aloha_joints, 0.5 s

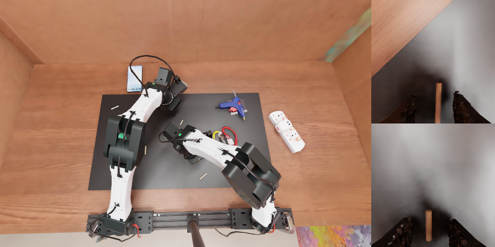R joints 47 120 77 -55 11 112, 267 -23 18, 7 -20 -98, -90 -43 2, 30. L joints -16 137 106 -37 11 25, 512 59 27, 29 -29 -91, -70 -72 1, 30. Camera 80 33 853, 36 -2 -93, -3 -100 1
[-0.286, 2.391, 1.845, -0.649, 0.188, 0.436, 0.31, 0.825, 2.086, 1.341, -0.965, 0.186, 1.952, 0.30]

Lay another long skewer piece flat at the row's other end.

[-0.292, 2.398, 1.829, -0.641, 0.174, 0.440, 0.31, 0.824, 2.089, 1.348, -0.971, 0.187, 1.951, 0.31]
